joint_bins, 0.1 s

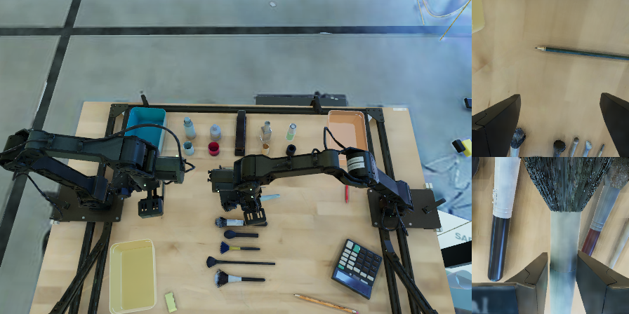R joints 1 132 110 -67 0 -13, 4 -10 60, 0 0 -100, 98 22 0, 19. L joints -1 74 63 -78 0 169, -6 255 167, 0 0 -100, 99 17 0, 60. Camera -297 22 1046, 41 1 -91, 2 -100 0

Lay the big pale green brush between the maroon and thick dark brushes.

129 135 137 125 128 139 0 128 128 128 128 128 128 191
